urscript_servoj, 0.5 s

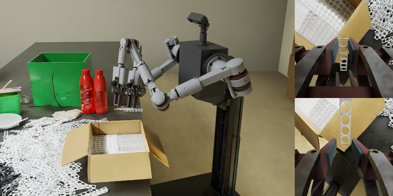R joints 156 -106 -113 -90 33 124 26, 444 54 177, 28 39 -88, 51 -84 -21, 31. L joints -153 -105 141 -86 -36 134 -93, 534 97 214, 18 15 -97, 43 -90 -5, 20. Camera 941 1678 839, -32 -88 -34, -94 34 0
servoj([2.7248, -1.8580, -1.9733, -1.5712, 0.5802, 2.1656, 0.4564]) # right
rq_move(153) # right
servoj([-2.6780, -1.8339, 2.4609, -1.5083, -0.6319, 2.3349, -1.6245]) # left
rq_move(190) # left

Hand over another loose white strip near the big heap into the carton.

servoj([2.7345, -1.8527, -1.9724, -1.5897, 0.5936, 2.1852, 0.4719]) # right
rq_move(150) # right
servoj([-2.6813, -1.8317, 2.4629, -1.5103, -0.6371, 2.3314, -1.6271]) # left
rq_move(199) # left
